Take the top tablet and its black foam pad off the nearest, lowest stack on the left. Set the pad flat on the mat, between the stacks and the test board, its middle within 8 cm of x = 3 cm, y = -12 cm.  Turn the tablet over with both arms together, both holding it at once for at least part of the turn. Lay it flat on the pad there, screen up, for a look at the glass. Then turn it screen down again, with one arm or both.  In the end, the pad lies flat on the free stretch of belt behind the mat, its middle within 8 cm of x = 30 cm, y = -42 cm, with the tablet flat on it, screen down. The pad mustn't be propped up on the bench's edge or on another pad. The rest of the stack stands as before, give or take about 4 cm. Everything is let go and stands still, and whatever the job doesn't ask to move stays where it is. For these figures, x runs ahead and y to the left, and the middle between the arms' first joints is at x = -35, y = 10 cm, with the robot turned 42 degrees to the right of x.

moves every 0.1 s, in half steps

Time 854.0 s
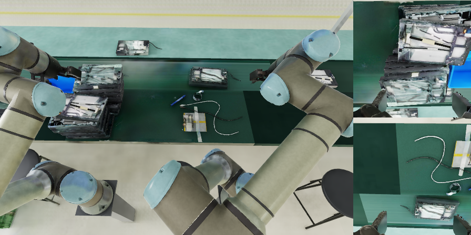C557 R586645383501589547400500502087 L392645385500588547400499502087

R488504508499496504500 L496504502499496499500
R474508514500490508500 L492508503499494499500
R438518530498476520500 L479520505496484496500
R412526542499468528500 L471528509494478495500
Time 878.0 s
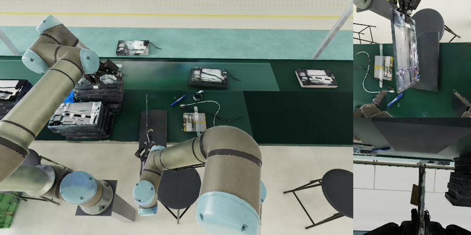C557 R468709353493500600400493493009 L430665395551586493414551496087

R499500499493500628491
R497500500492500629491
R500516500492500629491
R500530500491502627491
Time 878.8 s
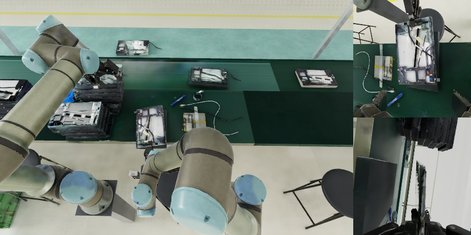C557 R468722353498500600489401500009 L430665395551586493414551496087

R499560499500506524491
R499542499499504510491
R499516499
R499508499
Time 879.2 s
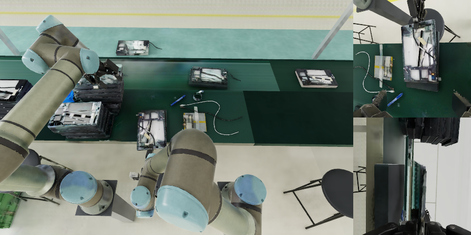C557 R468730353501500600500400500009 L430665395551586493414551496087

hold
hold
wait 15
R501508501
R503516500500502500491
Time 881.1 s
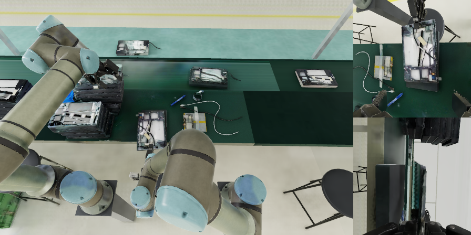C557 R468731353501500600500400500009 L430665395551586493414551496087

R506530500500504500491
R508540500500506500491
R506540500
R503534500
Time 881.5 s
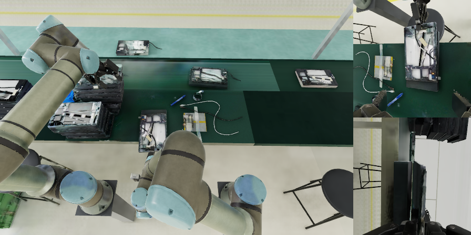C557 R469738353503500600500400500009 L430665395551586493414551496087

R500522500
R500514500
R500506500500500500537
R500502500500500500537
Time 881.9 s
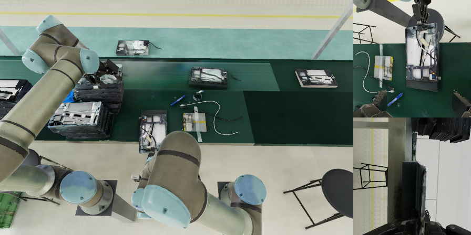C557 R469740353503500600500400500014 L430665395551586493414551496087

R500502500500500500537
R500500500500500500526
R497508500500494500512
R493512502500490500500
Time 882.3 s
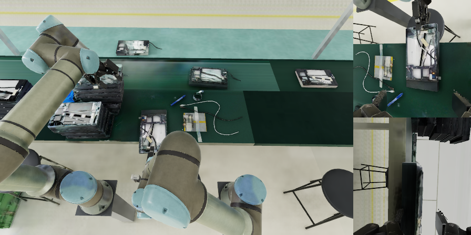C557 R468741353501500600500400500046 L430665395551586493414551496087

R495516503500486500500
R495514506500488500500
R498508520500494500500
R499504531
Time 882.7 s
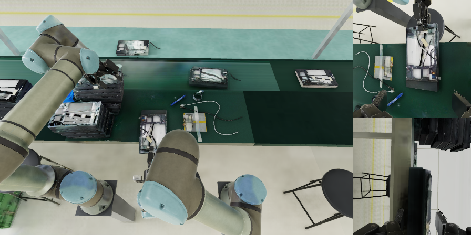C557 R467743355495500600500400500046 L430665395551586493414551496087

R501500541
R498500541
R499500528
R499500516
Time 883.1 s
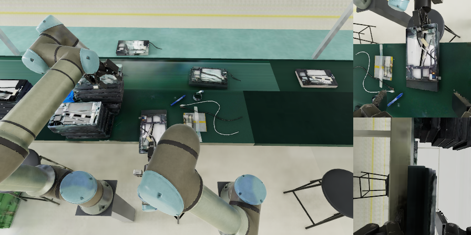C557 R467743361496500600500400500046 L430665395551586493414551496087

hold
hold
hold
hold
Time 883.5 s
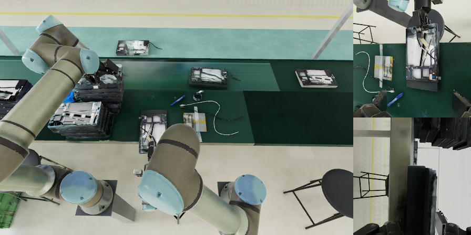C557 R467743361496500600500400500046 L430665395551586493414551496087

R500500500500500500460
R500500500500500500460
R500500500500500500460
R500500500500500500471
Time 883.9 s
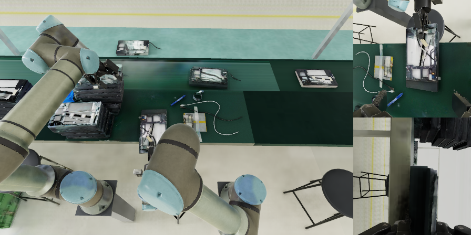C557 R467743361496500600500400500024 L430665395551586493414551496087

R500500500500500500476
R500500500500500500476
R500490500500500500477
R500480500
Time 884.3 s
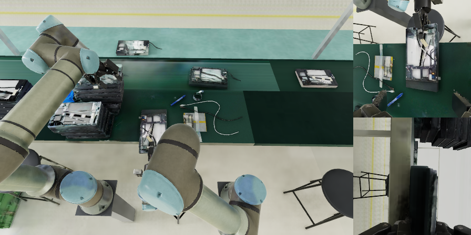C557 R467742361496500600500400500023 L430665395551586493414551496087

R500450500
R501432501
R503408521
R504400541
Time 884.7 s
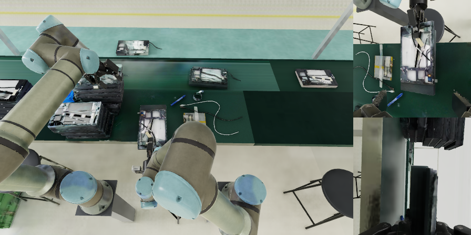C557 R467729363496500600500400500023 L430665395551586493414551496087

R505412582
R506432607497502500490
R505462647
R506476664496502502490
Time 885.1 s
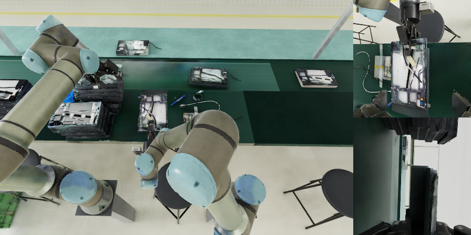C557 R468718385496502600500400502023 L430665395551586493414551496087

R508494679496502502490
R508498679494502500490
R507500681494502500490
R508500679494502500490
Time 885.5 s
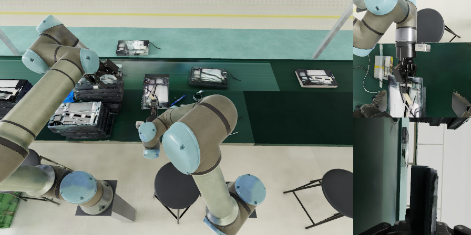C557 R469718418498505600500400505023 L430665395551586493414551496087

R508500679
R508500679496504499490
R507502681494504500490
R508506679493504499490
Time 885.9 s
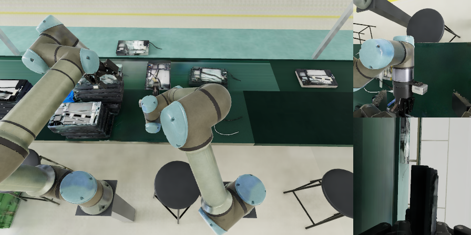C557 R471718452500509600500400509023 L430665395551586493414551496087

R507518660492502500490
R508526641490502499490
R504542603486500501490
R504548579483500501490
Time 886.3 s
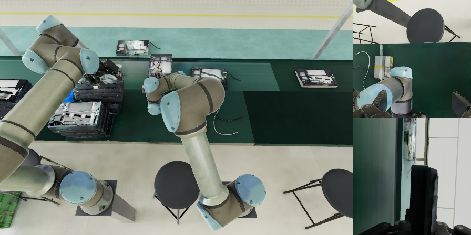C557 R472724476500516599500401516023 L430665395551586493414551496087

R501550541486500501490
R501544523489500501490
R502536507492500500490
R500528506492500500490
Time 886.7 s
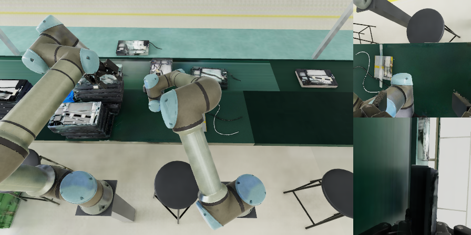C557 R472731480500523597500403523023 L430665395551586493414551496087

R502516504
R500508503
hold
hold
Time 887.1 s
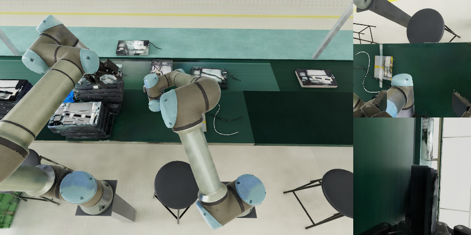C557 R472733480500525597500403525023 L430665395551586493414551496087

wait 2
R500500500497500500490
R500502500494500500490
R500510497484500499520
R500516497476500500520
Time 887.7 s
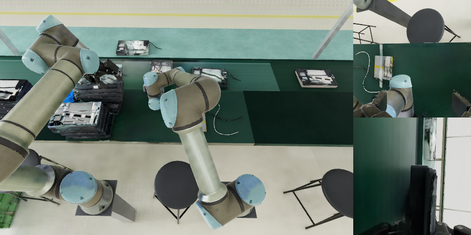C557 R472734480500531595500405531027 L430665395551586493414551496087

R500528494462500501531
R501532493456500501523
R501532493455500500511
R502530491457500500500
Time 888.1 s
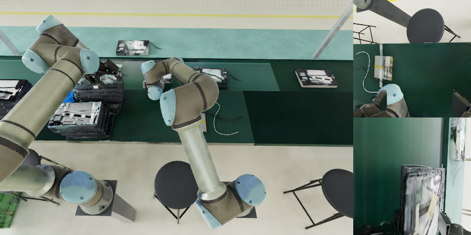C557 R472738479500552585500415552054 L430665395551586493414551496087

R501524493467500500500
R501518493477502501500
R501510487489500501500
R500504479
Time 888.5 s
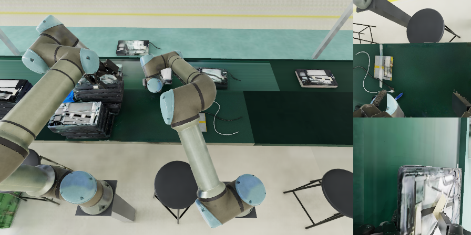C557 R472742477500566575501425566054 L430665395551586493414551496087

R502500464
R499492456
R499486453
R499480459
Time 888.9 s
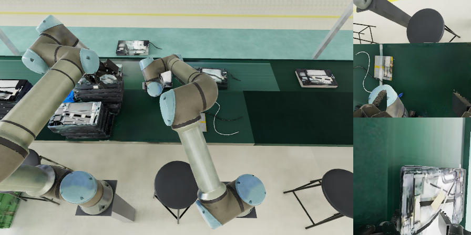C557 R472741470500566575500425566054 L430665395551586493414551496087

R500474467
R500472473
R498458469
R499448459
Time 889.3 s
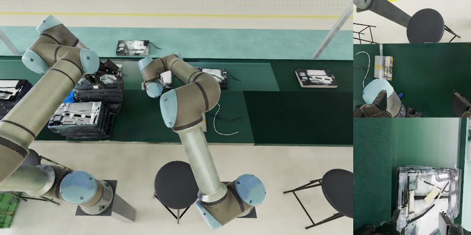C557 R472736465500566575500425566054 L430665395551586493414551496087

R498426442500500500513
R501414433500500500513
R499416438500500500529
R500430446500500500517
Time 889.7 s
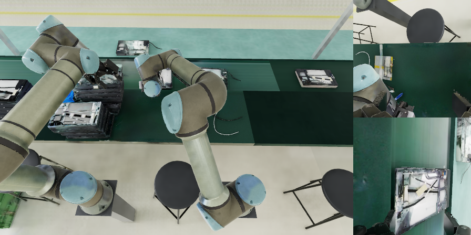C557 R472723455500566575500425566067 L430665395551586493414551496087

R499458465500500500520
R500474479500500500507
R500490492500500500505
R500494494
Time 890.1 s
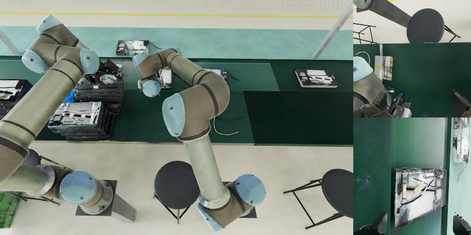C557 R472717451500566575501425566087 L430665395551586493414551496087

R501498496
hold
hold
hold
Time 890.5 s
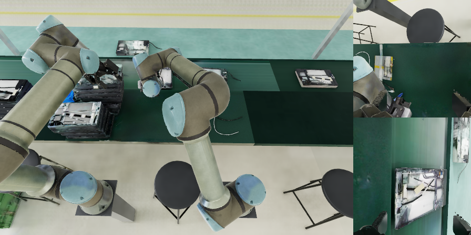C557 R472717451500566575501425566087 L430665395551586493414551496087

hold
hold
hold
hold
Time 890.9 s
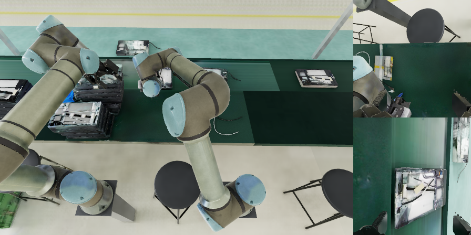C557 R472717450500566575501425566087 L430665395551586493414551496087

hold
hold
hold
hold
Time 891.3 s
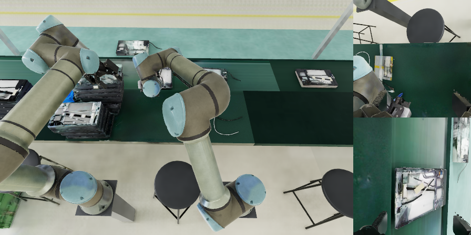C557 R472717450500566575501425566087 L430665395551586493414551496087

hold
hold
hold
hold
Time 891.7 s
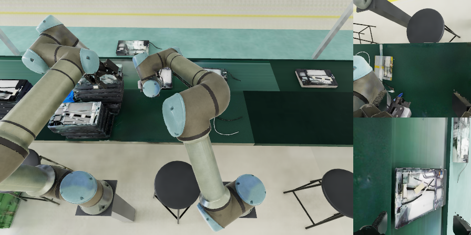C557 R472717450500566575501425566087 L430665395551586493414551496087

done
